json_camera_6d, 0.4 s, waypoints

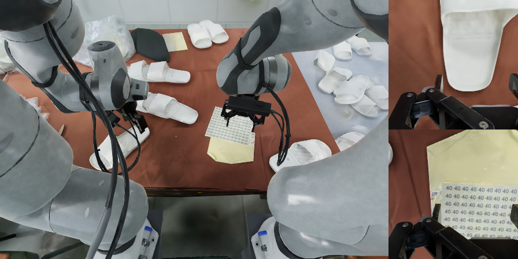R 169 -6 797, -4 73 68, -96 -21 17, 87. L -226 -13 819, 2 58 81, -75 -53 39, 87. Camera 710, -2 -58 -81
{"right": {"position": [0.169, -0.006, 0.797], "rotation": [-0.270, 0.649, -0.711, -0.962, -0.211, 0.173], "gripper": 0.087}, "left": {"position": [-0.226, -0.013, 0.819], "rotation": [-0.659, 0.619, -0.427, -0.752, -0.528, 0.394], "gripper": 0.087}}

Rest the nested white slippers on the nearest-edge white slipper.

{"right": {"position": [0.268, 0.057, 0.748], "rotation": [-0.740, 0.254, -0.623, -0.613, -0.636, 0.469], "gripper": 0.087}, "left": {"position": [-0.226, -0.013, 0.819], "rotation": [-0.658, 0.619, -0.428, -0.752, -0.528, 0.394], "gripper": 0.088}}
